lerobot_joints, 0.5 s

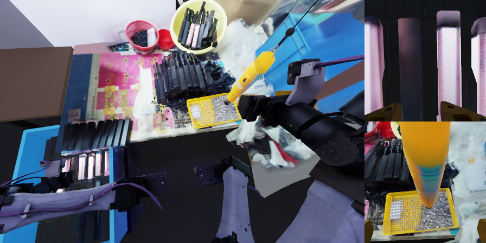R joints -41 39 65 -66 -32 -25, 188 -217 303, 84 -2 -54, -2 -100 1, 93. L joints 84 143 77 -23 22 81, 103 548 -157, 37 -3 -93, 4 -100 5, 31. Camera 51 36 565, 34 -12 -93, -16 -98 8
{"right_j1.pos": -41.3, "right_j2.pos": 39.2, "right_j3.pos": 65.2, "right_j4.pos": -66.1, "right_j5.pos": -32.5, "right_j6.pos": -25.3, "right_grip.pos": 100, "left_j1.pos": 83.8, "left_j2.pos": 143.3, "left_j3.pos": 76.9, "left_j4.pos": -22.9, "left_j5.pos": 21.8, "left_j6.pos": 80.8, "left_grip.pos": 34}

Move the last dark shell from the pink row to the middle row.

{"right_j1.pos": -41.3, "right_j2.pos": 39.2, "right_j3.pos": 65.2, "right_j4.pos": -66.1, "right_j5.pos": -32.5, "right_j6.pos": -25.3, "right_grip.pos": 100, "left_j1.pos": 83.8, "left_j2.pos": 143.4, "left_j3.pos": 78.3, "left_j4.pos": -23.0, "left_j5.pos": 21.9, "left_j6.pos": 81.3, "left_grip.pos": 32}
